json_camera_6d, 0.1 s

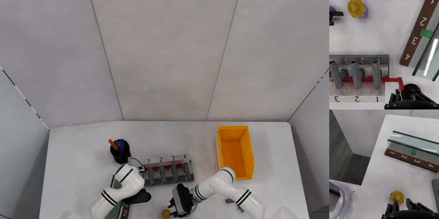R 30 399 1222, -49 53 69, -26 -85 46, 26. L -127 249 1277, -4 12 99, -99 11 -6, 22. Camera 1359, 0 -48 -88
{"right": {"position": [0.030, 0.399, 1.222], "rotation": [-0.834, -0.045, -0.550, -0.261, -0.847, 0.464], "gripper": 0.026}, "left": {"position": [-0.127, 0.249, 1.277], "rotation": [0.114, 0.987, -0.111, -0.993, 0.108, -0.056], "gripper": 0.022}}

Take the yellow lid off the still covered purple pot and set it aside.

{"right": {"position": [0.025, 0.404, 1.230], "rotation": [-0.834, -0.045, -0.550, -0.259, -0.848, 0.463], "gripper": 0.027}, "left": {"position": [-0.127, 0.249, 1.277], "rotation": [0.115, 0.987, -0.112, -0.992, 0.109, -0.058], "gripper": 0.023}}
